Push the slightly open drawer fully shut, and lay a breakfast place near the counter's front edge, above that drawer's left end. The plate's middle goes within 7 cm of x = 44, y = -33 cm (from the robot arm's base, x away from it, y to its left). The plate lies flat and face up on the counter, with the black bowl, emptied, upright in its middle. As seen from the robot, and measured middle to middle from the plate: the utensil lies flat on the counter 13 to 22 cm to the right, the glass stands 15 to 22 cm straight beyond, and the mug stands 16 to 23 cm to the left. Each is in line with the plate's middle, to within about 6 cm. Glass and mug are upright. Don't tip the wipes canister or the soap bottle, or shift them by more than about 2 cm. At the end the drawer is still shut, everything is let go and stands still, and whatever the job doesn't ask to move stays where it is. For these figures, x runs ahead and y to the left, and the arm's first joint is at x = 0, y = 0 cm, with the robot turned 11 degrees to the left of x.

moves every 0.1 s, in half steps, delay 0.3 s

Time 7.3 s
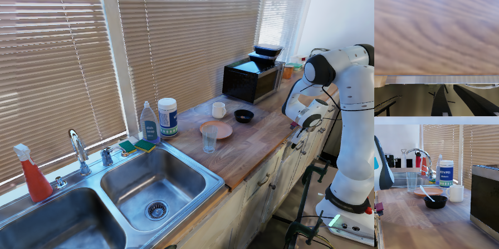C531 R661696501488598515571498570026e631547431

R450494528500500509500
R450494528500500509500
R450494528500500509500
R466490511500500509500
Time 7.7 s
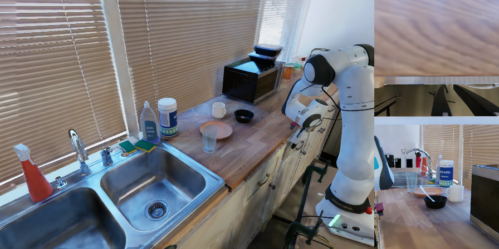C531 R661696501489598514571498570026e631547430

R484488493500500509500
R507466470500500509500
R529446445500500509500
R523402443500500509500
R504364447500500509500
R475344458501502512500
R453372464502502516500
R444372460503504519500
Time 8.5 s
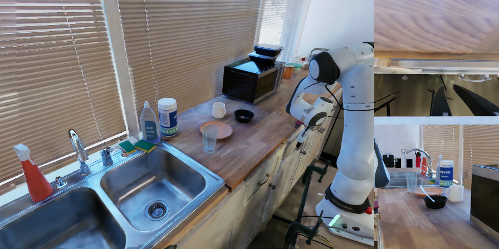C531 R669688499492599513570497571026e637542424

R429376458498508519500
R416368458496512520500
R384388461491526529500
R362412465488536536500
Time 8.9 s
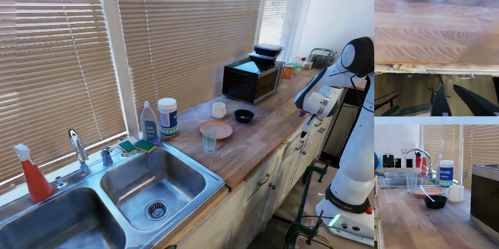C531 R666669498490599514570497571026e650533405

R348448463483542538500
R341472464478546539500
R335486468475546537500
R334490470475546537500
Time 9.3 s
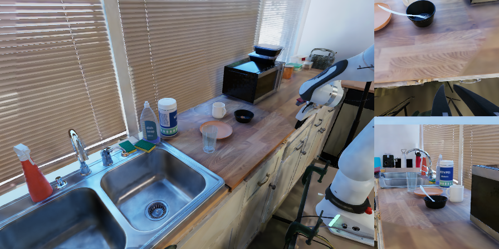C531 R649654497477596513579511560026e660530392

R338490472475546537500
R342490476474546534500
R345492479474546534500
R347492485475548532500
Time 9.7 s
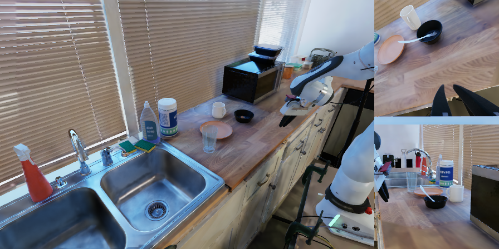C531 R624652495460591511586533539026e659530392

R346494491475548531500
R347494494475548531500
R350496497475548531500
R354498499475548532500
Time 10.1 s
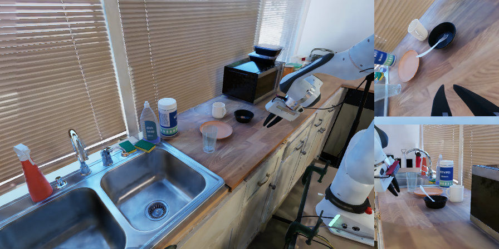C531 R600650492445583512583553515026e655530394

R372506502478540525500
R389514503483530519500
R416522507490518509500
R437526509495510502500
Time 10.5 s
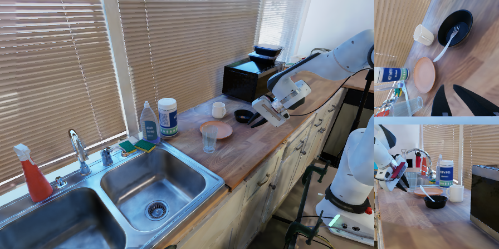C531 R578649491434573517573568490026e648531398

R461520509
R479512508
R489504504
R494500499
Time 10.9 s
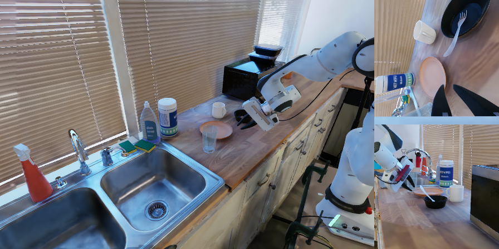C531 R567652492432571519569570482026e640532401

R493498497
R494498495
R495498496
R497498497
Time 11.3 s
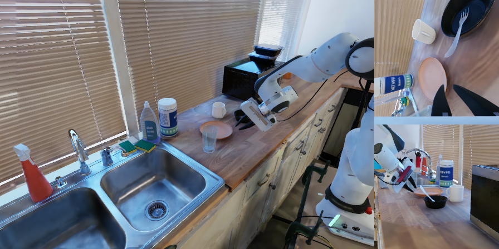C531 R566653493433572519569570481026e637532402

hold
hold
hold
hold
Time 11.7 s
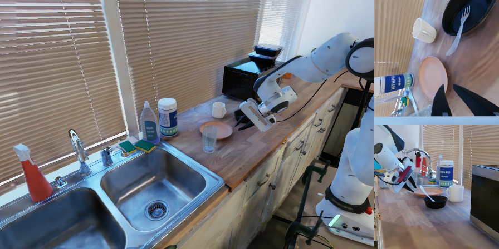C531 R565653492433572519569570482026e637532402

hold
hold
hold
R489508504
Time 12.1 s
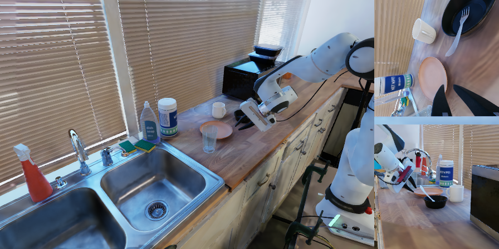C531 R566653493433572519569570481026e636532402

R481520509
R470530513
R464542517
R462544516
R462544516
R468538514
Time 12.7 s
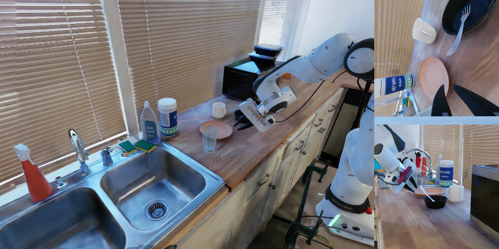C531 R563654493433571520568570480026e634533403

R473532512
R478526510
R481522509
R484520506
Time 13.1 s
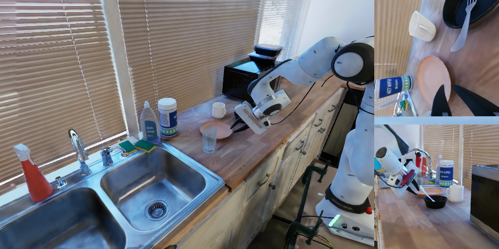C531 R559659495433572520569570480026e628535406

R485520504
R488522503500496500490
R490522502500496500490
R492520503500496500489
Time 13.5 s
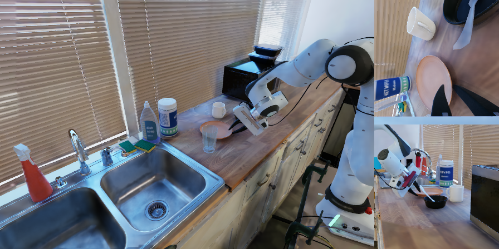C531 R557661495433572520569569480026e625537407

R492516503501496503493
R492512503501496503494
R493510501
R495510502
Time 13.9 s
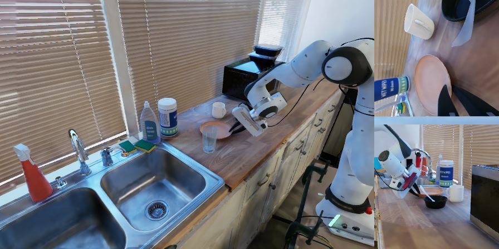C531 R557663495434572520569569479009e624537408

R495510502
R497510503
R499510502500498500490
R502508501
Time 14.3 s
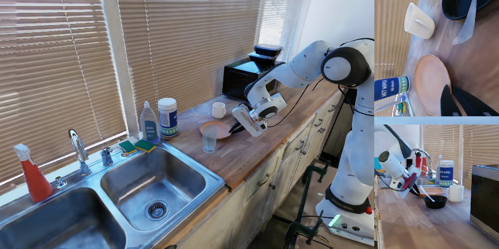C531 R556663495433571520568570480006e623538408

R504508502
R504508500
R504508500
R513494499
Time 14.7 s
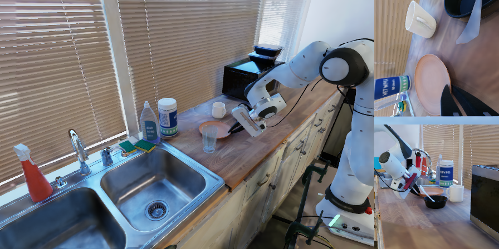C531 R556663495432571519568571481006e623538408

R522478501
R532462501
R541448501
R548438500
R551434494
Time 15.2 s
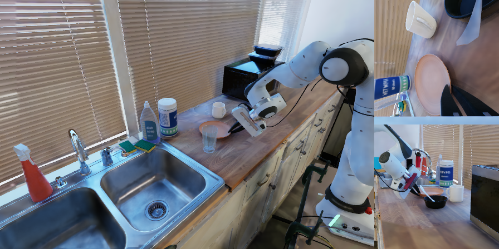C531 R556662496432571519569570482005e623538408

R538440488
R525450483
R513460480
R509468480
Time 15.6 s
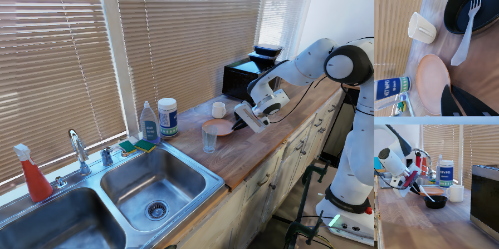C531 R562658499433572519570569482005e627536408

R508472482
R507472484
R506472485
R503474488
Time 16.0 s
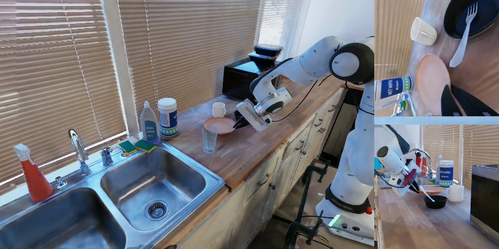C531 R563657498433572519569570482005e630535406

R497480492
R495488496
R496498498
R497504501
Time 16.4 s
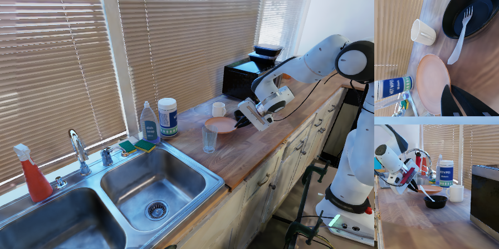C531 R564654497433571519569570480005e633534405

R498508504
R498506504
R499506506
R499506506
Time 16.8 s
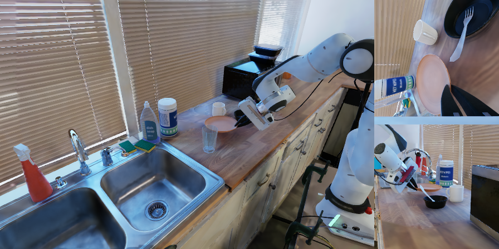C531 R564652496432571519568570481005e634533404

R499506506
R499506506
R499504506
R499502506
R498500505
R498498505
R498498505
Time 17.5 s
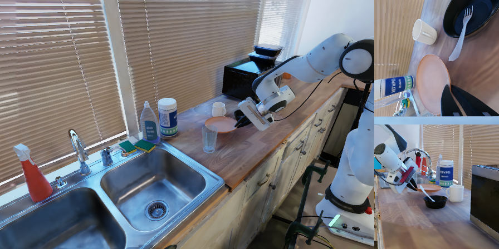C531 R564653496433571519569570480005e634533404

R498498504
hold
hold
hold
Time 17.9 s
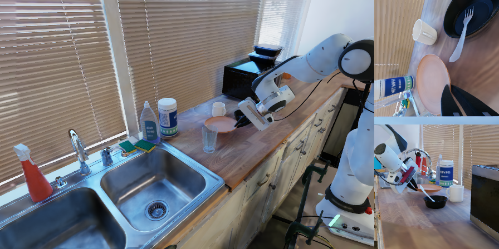C531 R564653496433571519569570481005e633534404

hold
R500478511
R497456523
R505418542
R519388556
R553378563
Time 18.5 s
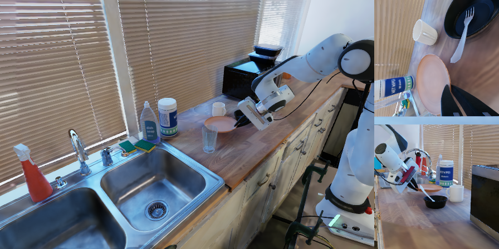C531 R563652497433572519569569481005e634533404

R582378563
R613404550497498507496
R632428539497498507496
R644456527495496506496
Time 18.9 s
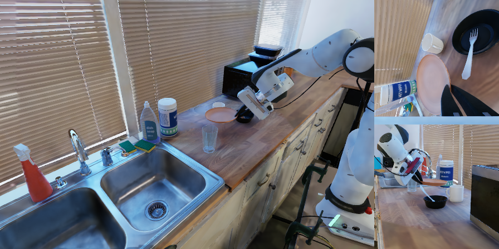C531 R568637509435573521571568481005e639532403

R646474517495496506496
R646484512498494505496
R643488513499492506496
R643490513499492506496
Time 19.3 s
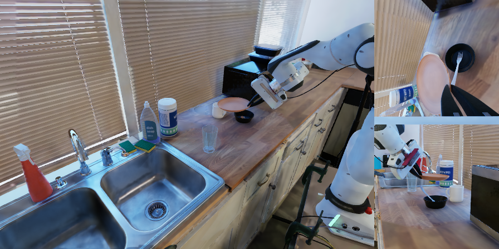C531 R590630517435573521570568479005e647531401

R644490516500492504496
R644496520501492503496
R645504523501492503496
R642520519501492503496
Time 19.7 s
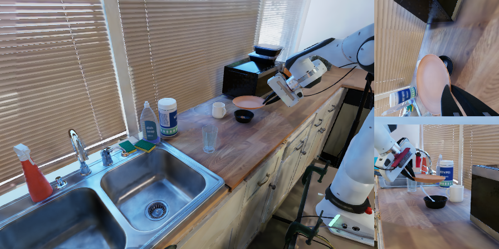C531 R613628520434572521569569478005e651531402

R642534515502490501496
R623564500502492501496
R602588486501492503496
R561608470503492503496
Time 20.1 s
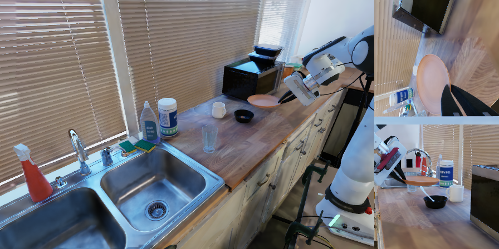C531 R637630523434572520569569478005e650533407

R531618459503492503496
R510608458502494505496
R497594462504494506496
R493570475506496507496
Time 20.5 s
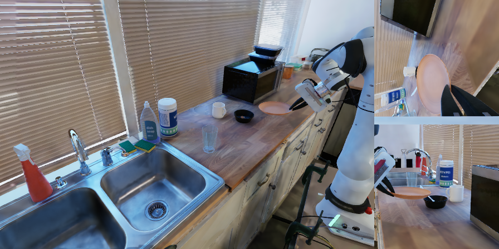C531 R651644520435574519571567478005e647536416

R493550486508498508496
R494534495508498508496
R495526498508498508496
R495514498508498508496
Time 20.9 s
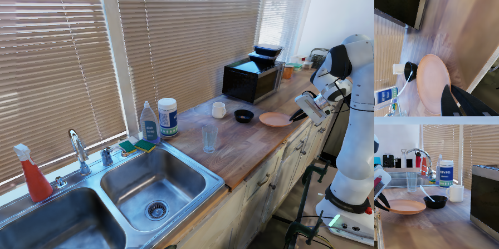C531 R651658515435574517571567478005e643539422

R495508496506498507496
R495506496504498506496
R495506496504498506496
R495506496504498506519
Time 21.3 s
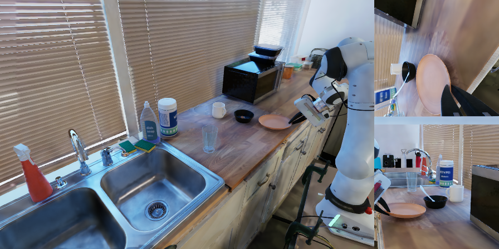C531 R651660515435574518570568479005e642541425

R495506496505498504519
R495504496505498504513
R495498496505498504500
R497496497
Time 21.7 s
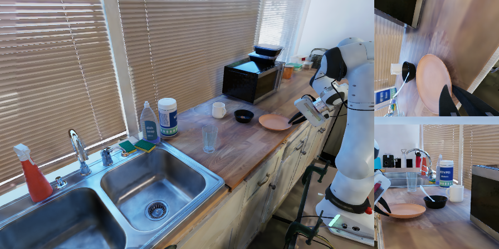C531 R651661515434573518570568479022e642541425

R499494497
R499494497
R498496499
R496496498
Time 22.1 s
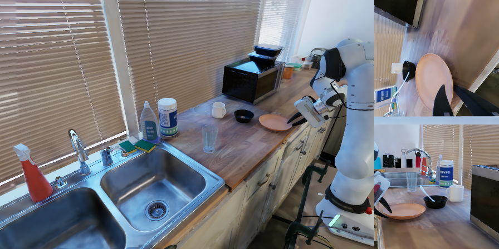C531 R651662515433572519569570481022e642541426

R496496498
R498496499
R498494499
R498494499
R498496499
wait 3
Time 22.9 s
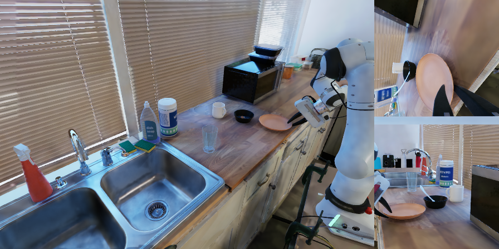C531 R651661515433571519569570481022e642541426

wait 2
R518482495
R535464491
R510444493491500490500
R476430494485498480500
R421430504480498471505
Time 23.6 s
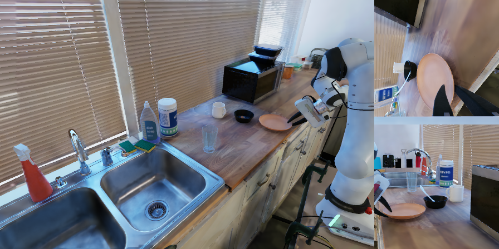C531 R651660515433571519569570482023e643540423

R377438515476498465505
R354450518475498463505
R351462519474500460500
R359466523473500457500
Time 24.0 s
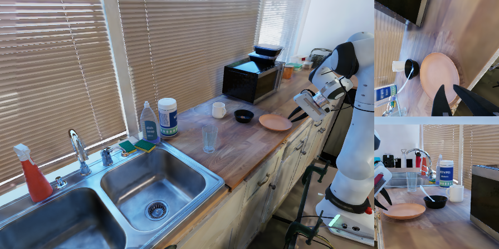C531 R644650515440579511576561478027e645536416

R368466527474502456500
R370466532475502454506
R371470535473502453506
R371476535469500451505
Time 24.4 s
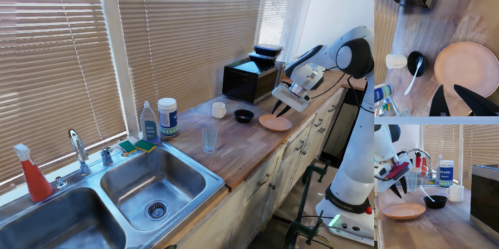C531 R619644516455589499586544474029e641534411

R371484539468500449500
R382498539471500448500
R391512539473500448500
R424532532481500459500
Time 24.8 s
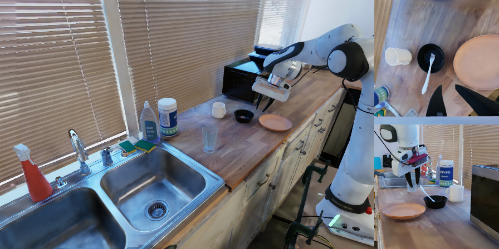C531 R597635517470595487593525472036e632538414

R454548525488502468500
R485544519493502477500
R501530513495502482500
R507514510495504487500
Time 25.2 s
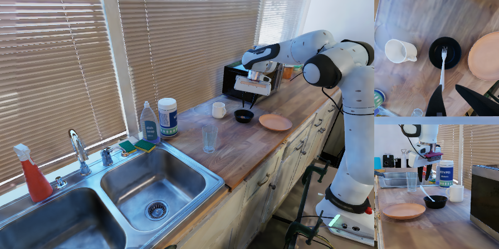C531 R581636520485596478596508472036e620545421

R508506508497504488500
R508506506496504489500
R506508505496502489500
R506510505496502489500
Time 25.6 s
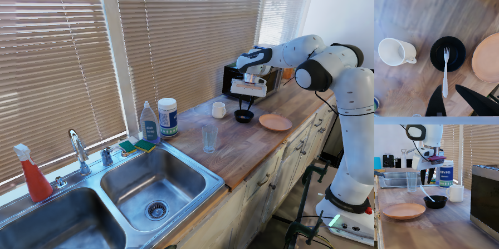C531 R580639521488597477596506472036e617548424

R504512506497502492500
R502510505
R502504505
hold
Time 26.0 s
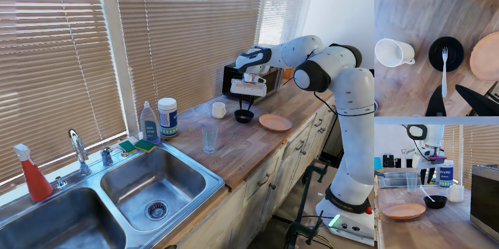C531 R580639521491597475596501471036e616549425

R500496500
R501494498
R500496496
R500498496
